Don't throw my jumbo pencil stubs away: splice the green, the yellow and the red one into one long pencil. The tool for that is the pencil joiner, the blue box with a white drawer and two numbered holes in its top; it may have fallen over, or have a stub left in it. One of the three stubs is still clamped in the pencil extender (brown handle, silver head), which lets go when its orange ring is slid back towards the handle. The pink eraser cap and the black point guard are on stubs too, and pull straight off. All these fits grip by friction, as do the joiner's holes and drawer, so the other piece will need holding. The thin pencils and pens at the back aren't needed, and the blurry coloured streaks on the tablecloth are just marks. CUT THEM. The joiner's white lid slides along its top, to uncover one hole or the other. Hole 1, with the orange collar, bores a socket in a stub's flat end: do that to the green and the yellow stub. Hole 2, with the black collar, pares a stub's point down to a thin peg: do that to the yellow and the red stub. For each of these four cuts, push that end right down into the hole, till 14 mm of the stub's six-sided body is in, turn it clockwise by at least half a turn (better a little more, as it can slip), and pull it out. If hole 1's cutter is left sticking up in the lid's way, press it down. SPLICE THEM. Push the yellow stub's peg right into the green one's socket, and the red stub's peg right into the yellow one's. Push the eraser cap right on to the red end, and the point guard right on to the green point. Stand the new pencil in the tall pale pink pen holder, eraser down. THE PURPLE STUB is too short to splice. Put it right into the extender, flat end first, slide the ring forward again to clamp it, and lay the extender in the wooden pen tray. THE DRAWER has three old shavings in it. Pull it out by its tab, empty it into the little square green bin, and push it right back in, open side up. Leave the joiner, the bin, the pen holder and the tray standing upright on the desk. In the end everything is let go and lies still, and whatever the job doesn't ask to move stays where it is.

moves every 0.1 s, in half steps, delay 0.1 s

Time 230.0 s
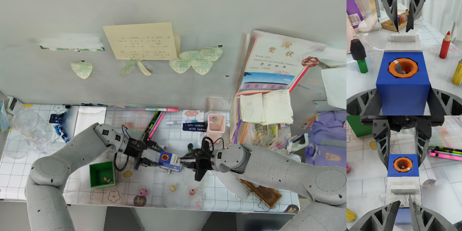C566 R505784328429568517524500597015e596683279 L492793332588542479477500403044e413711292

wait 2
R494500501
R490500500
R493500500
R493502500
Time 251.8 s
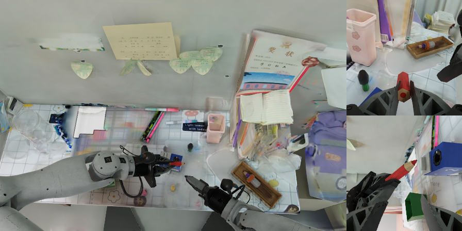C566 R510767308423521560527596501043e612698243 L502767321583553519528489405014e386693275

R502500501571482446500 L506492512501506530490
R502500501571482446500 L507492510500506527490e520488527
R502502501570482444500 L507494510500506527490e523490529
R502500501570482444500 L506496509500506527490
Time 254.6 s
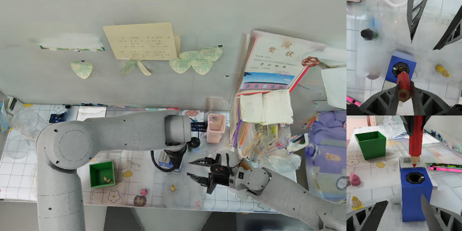C566 R512784321412539527530500596043e606701260 L503770328504600500507499400014e441658301

R502504511501498498500 L495504506
R501504508500498497500 L499506504500498503490e525486493
R500504510 L499506502e530484492
R500504510500496500500 L498504503
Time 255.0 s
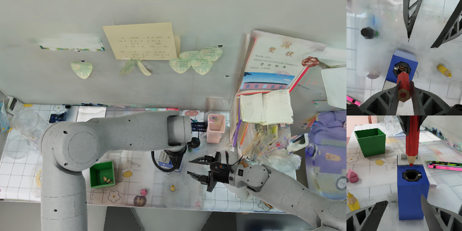C566 R513785322412541526528500596043e605702262 L503771329502600500507500400014e445655300

R501504508 L496504505
R502504511501498498500 L498506503
R500504510500498497500 L497508500499500502490e522490494
R500504507500496497500 L497510500e527490493
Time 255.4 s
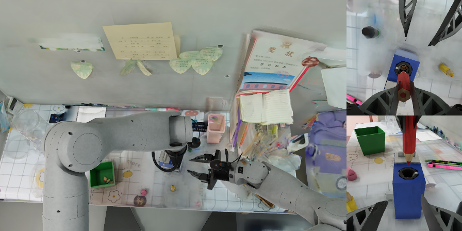C566 R513787324412541523526500597043e604702264 L502772329502600500507500400014e448654300

R501504508 L496506505
R502504511 L496504505
R501502508500498500500 L499504502
hold
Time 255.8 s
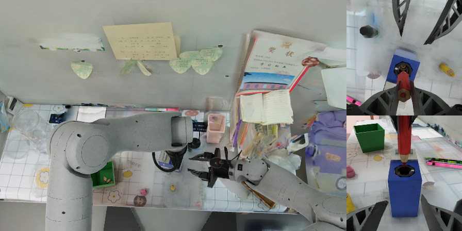C566 R513788325412542522524500597043e603703265 L502773329501600500506500400014e451653299

Le510496497
Le510496497
hold
hold
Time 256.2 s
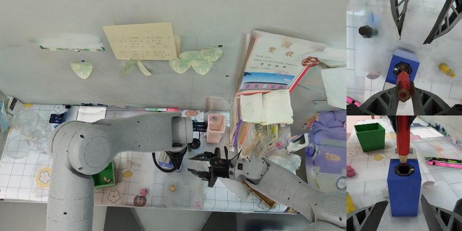C566 R513788326412542521524500597043e603703266 L502773329501600500506500400014e452653299

hold
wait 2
R481508506500500500519
R466516510500500500519
R472514504500500500510
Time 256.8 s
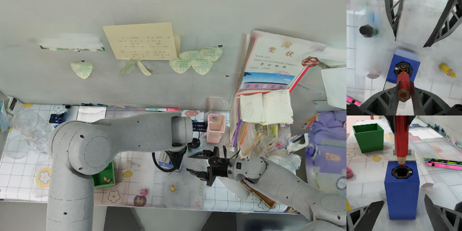C566 R511788327412542521524500597056e602703267 L502773329501600500507500400014e452653299

R482514502
R480516503
R476516502
R487510501
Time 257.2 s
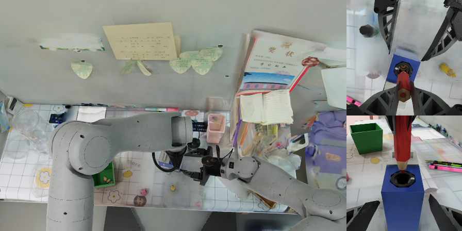C566 R506790328412542522524500597061e599706270 L502773329501600500507500400014e452653299

R492508501
R490510500
R487510501
R489510502
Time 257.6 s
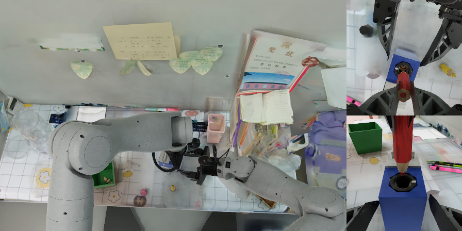C566 R503792328412542522524500597061e597707272 L502773329501600500507500400014e452653299

R490508503
R490508500
R494508501
R498506499
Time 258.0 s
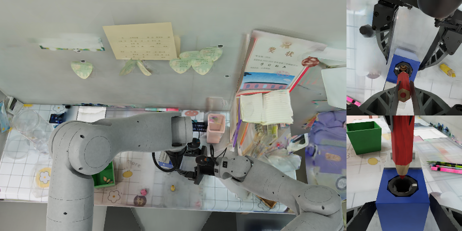C566 R501793329412542522524500597061e596708273 L502773329501600500507500400014e452653299

R501504498
hold
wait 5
R500500500498500499468 L500504500
R500500500500500500468 L500508500
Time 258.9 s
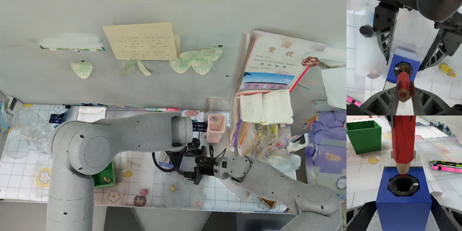C566 R501793329412542522524500597055e596708273 L502773329501600500507500400014e452653299

R502498501500500500480 L500510500
R502498501500500500487 L498512499
R502498501500500500487 L498512499
R500498503500500500487 L498512499e513502499
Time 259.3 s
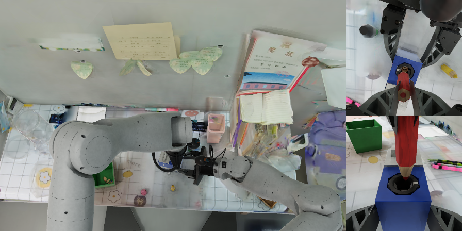C566 R501794329412543521524500597044e596708273 L502775329501600500507500400014e453654299

L501512498e516502499
L498508499
L500508500
L500510500
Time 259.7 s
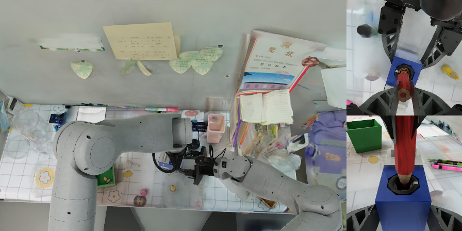C566 R501794329412543521524500597044e596708273 L502776329501600500507500400014e454654299

L500512497
L498514499
L500512497
L500506497
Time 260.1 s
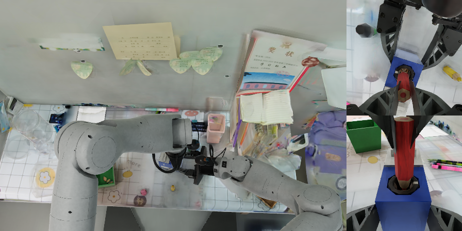C566 R501793329412543521524500597044e596708273 L502778329501600500507500400014e454655299

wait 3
L501504498
L501504498
L503506500
L502506501
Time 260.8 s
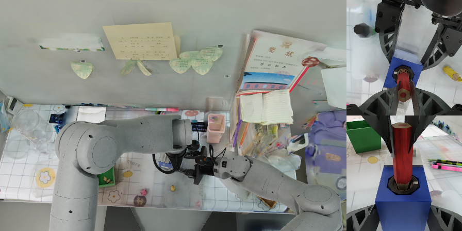C566 R501793329412543521524500597044e596708273 L502779329501600500507500400014e455656300

L500508500
L500508500
L500510500
L500510500
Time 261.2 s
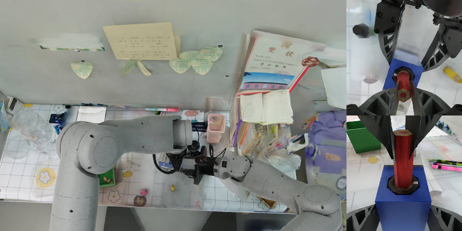C566 R501793329412543521524500597044e596708273 L502780329501600500507500400014e455657300

L500510500
L500510500
L498510499
L498512499
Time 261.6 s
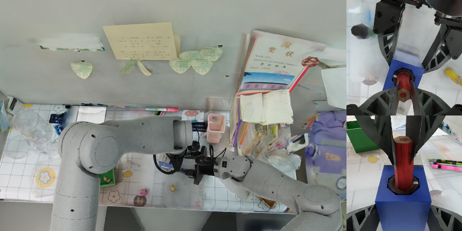C566 R501794329412543521524500597044e596708273 L503781329501600500507500400014e455658300

L498512499
L498512499
L498514499
L498510499
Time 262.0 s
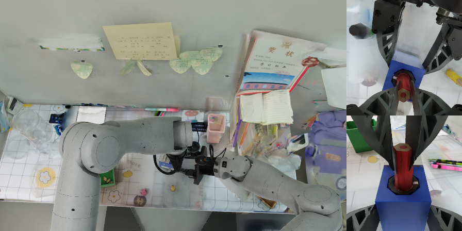C566 R501794329412543521524500597044e596708273 L503783329501600500507500400014e456659301

L498506499
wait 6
L498504499
L498506499
L498506499
L498504499
L498504499
L498504499
L498504499
L498504499
L498504499
L498504499
L498504499502542501490
L498504499502584501490
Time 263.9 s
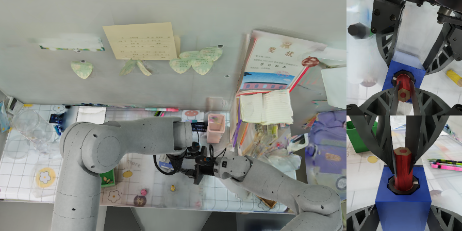C566 R501794329412543521524500597044e596708273 L503783329501600500501500400014e456659301

L497504500503596502490
L497504500503596502490e512498497
L497504500502596501490e504504501
L498504499502594501490
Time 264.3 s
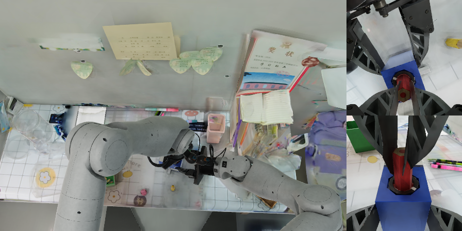C566 R501794329412543521524500597044e596708273 L503783329501600501437501422014e460657299

L498504499502594501490
L498504499502596501490e502504501
L498504499502596501490e491508506
L498504499500592500490
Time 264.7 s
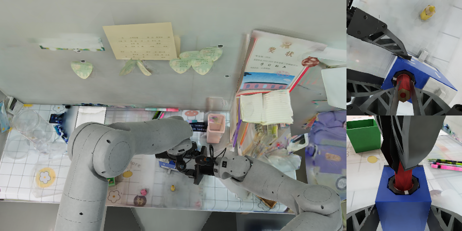C566 R501794329412543521524500597044e596708273 L503783329501600501401501483014e461657298

L498504499500592500490
L498504499502594501490
L498504499502594501490e476516512
L498504499502594501490e465522517
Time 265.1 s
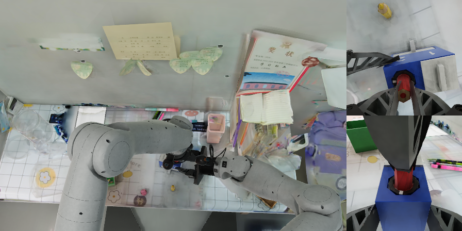C566 R501794329412543521524500597044e596708273 L502783329501600500414500552014e460657299

L498504499500594500490
L498504499500596500490
L498504499500596500490
L498504499500600500490
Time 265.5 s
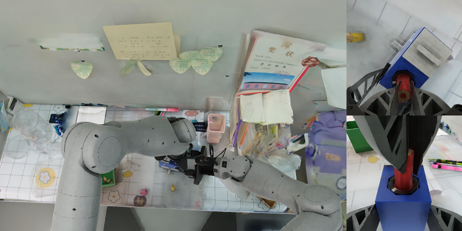C566 R501794329412543521524500597044e596708273 L502783329501600500467500594014e457659301

L498504499500600500490
L498504499502598501490
L498504499502596501490
L498504499502596501490e514496495
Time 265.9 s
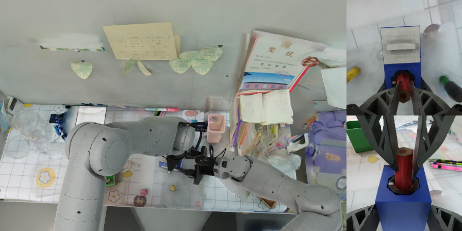C566 R501794329412543521524500597044e596708273 L502783329501600500538500593014e460657299

L498488499502556501490e497492498
L498472499502514501490
L500448500
R509510501 L506432502
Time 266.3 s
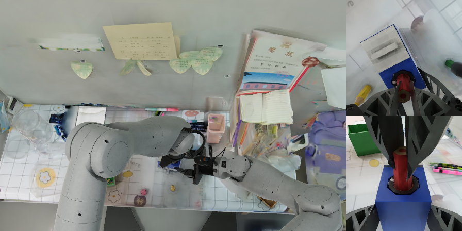C566 R500792329411541521523500597044e596708273 L501780329500600500566500575014e460654298

R510510500 L506454502
R504506498 L505482504
R504504498 L504496498
R504504498 L503498500
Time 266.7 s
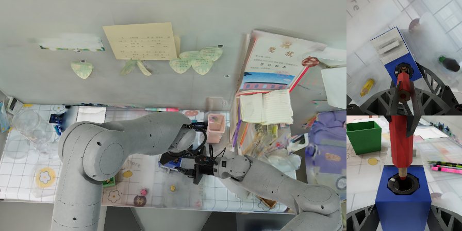C566 R500793329412542521524500597044e596708273 L502774329500600501566499575014e459650296

R504506498
R504504498
R504504498
R502504497
R502504497
R502504497
R504504498
R504504498
R504504498
R503504500
R503504500
R503502500
hold
R502502497
R501502498
R503504500
R503504500
R503502500
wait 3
R501502498500500500523 L500500500498456499490
R501502498500500500523 L500500500498412499490
R501502498500500500517 L501502498498398499490
L502502497498400499490
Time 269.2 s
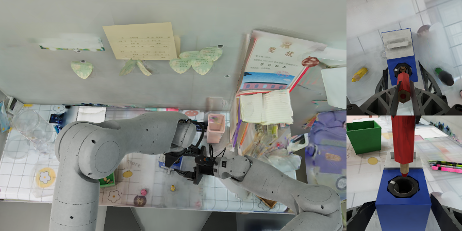C566 R500793329412542521524500597064e596708273 L502773330500600501530499595014e456651297

L502502497498400499490
L501502496497398498490
L501504496497398498490
L498504496497396500490e520490492
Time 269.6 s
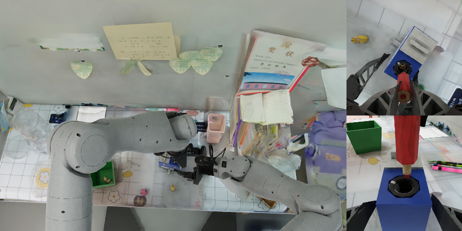C566 R500793329412542521524500597065e596708273 L502773329501600501459500591014e451654299

L496502499499388502490e530482489
L492500504499382504490
L490500503498376503490
L489500502498374503490
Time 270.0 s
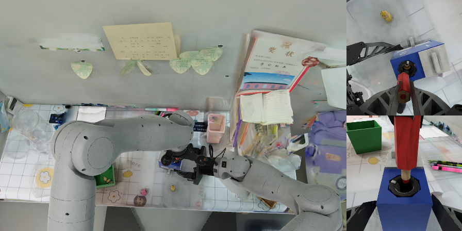C566 R500793329412542521524500597065e596708273 L503773329502600500410502544014e454653298

R511496498 L490500500498376503490
R521490495 L492500497498386503490e471518513
R526488494 L497500498497398500490e460526518
R524486495 L504504491495400496490
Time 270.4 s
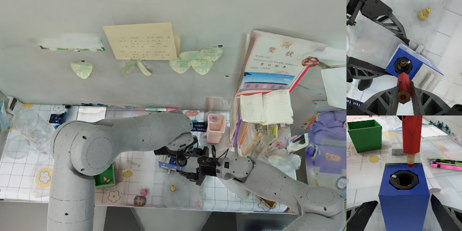C566 R503792328412543521524500597065e597707272 L502773330500600502409501460014e453653298

R524486495 L503504492497400498490
R522484494 L504504495498400499490
R515484489500502500500 L501504496498400499490e453544518
R507484483500504500500 L502504494497400498490e446558520
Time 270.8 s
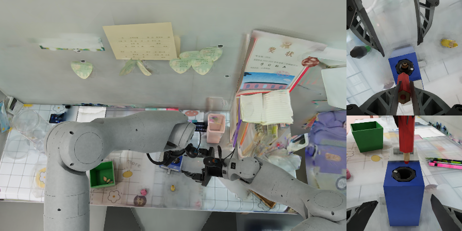C566 R508790327412543522524500597065e600705269 L502773330499600502462501408014e446657301

R502486480500506500500 L499500484497440483490
R503488482498506499500 L490494480502480477490
R501490486 L485490484502492480490e441484487
R501488488501502498500 L485488487504492478490e444478482
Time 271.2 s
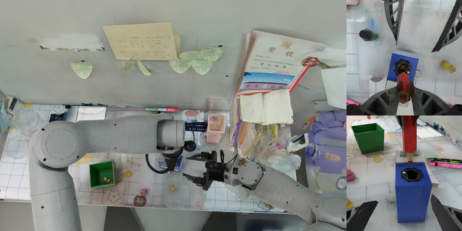C566 R509788323413543525528501596065e604702265 L501772328509600503498503400014e432663302

R502490487501504498500 L479482492506490477490
R503490485 L477484491505490479490
R497496480498506499500 L480486490504490478490
R494500478498510499500 L479486488505490476490
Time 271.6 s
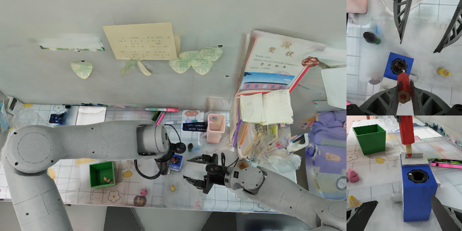C566 R510786321415544528531500595065e605701262 L498768326525597508505507400014e419661297

R490502473498506499500 L480488490504492481490
R491504471498506499500 L483488490502492480490
R490502473498508499500 L483486490504490478490
R492504474498508499500 L480490490503492482490
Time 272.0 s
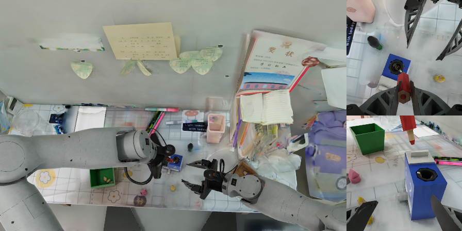C566 R509786316417545533537500593065e607701259 L495765323539591512512508401014e406663291

R492504474498508499500 L483488490502492480490
R491504471498508499500 L483486490502492477490
R490504473497506500500 L481488492502492480490
R492508477497506500500 L483490493503494482490
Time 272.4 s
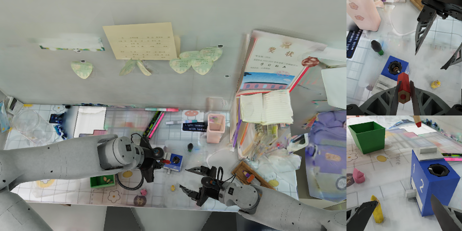C566 R507787312419546538542500591065e608701256 L492762321552584516518507402014e395667284

R494512481 L486490492503494482490
R494512481498504499500 L484490491502494484490
R493510485500504500500 L486492492499494487490
R492510484500504500500 L487494493499494487490
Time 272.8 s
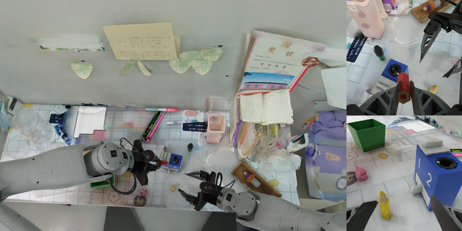C566 R507789309421546541546500589065e608702255 L490760319561577519523506403014e388670276

R492508484 L490492493501496486490
R492506484500502500500 L490494493502496487490
R492506487 L490496493501496488490
R491506489497502500500 L490498493500496490490
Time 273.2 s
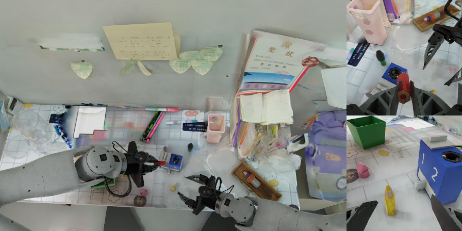C566 R506791306423546543548499588065e608703255 L488758319567571522526505404014e383673270

R491504491 L490498493499498492490
R493504493500502500500 L493500493499498492490
R494504491 L494498495500498493490
R494504488499502502500 L495500494500498493490
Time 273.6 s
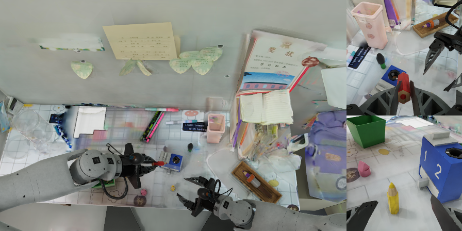C566 R506792305424547544550499587065e607704255 L487757318571566523528504404014e380675266

R494504491 L495498494499498492490
R493506490500502500500 L493500493499498492490
R493504493 L492498494500496493490e488518476
R491504489 L493500493500496493490
